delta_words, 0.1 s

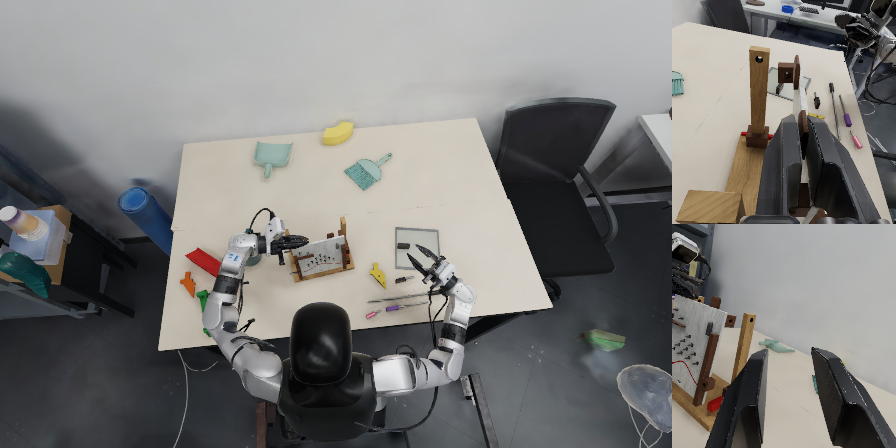R 193 894 404, -73 -26 63, 68 -24 69, 28. L -103 889 439, 94 25 21, 24 -12 -96, 5. Camera 1110, -2 88 48, 100 2 0

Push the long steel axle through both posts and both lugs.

R tipaway 0 open 1 L right 2 up 6 tipaway 1 close 5
